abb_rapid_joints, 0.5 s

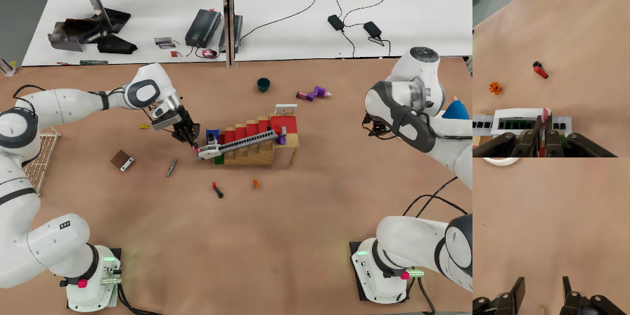R joints -12 -26 16 -144 8 119 82, 403 -483 286, 0 0 -100, -99 -12 1, 48. L joints 31 70 -71 -101 27 110 143, 441 156 115, -57 -40 -72, 0 88 -48, 7. Camera -157 -10 1206, 44 0 -90, -2 -100 -1
T_ROB_R: MoveAbsJ [-11.8,-25.9,16.0,-144.3,8.2,119.1,82.1], vmax, fine, tool0;
T_ROB_R: g_MoveTo 48.2;
T_ROB_L: MoveAbsJ [30.7,70.4,-71.0,-101.2,26.7,110.0,143.4], vmax, fine, tool0;
T_ROB_L: g_MoveTo 7.2;

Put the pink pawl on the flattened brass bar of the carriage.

T_ROB_R: g_MoveTo 47.6;
T_ROB_L: MoveAbsJ [25.3,76.3,-70.6,-90.2,25.6,100.0,145.2], vmax, fine, tool0;
T_ROB_L: g_MoveTo 0.0;
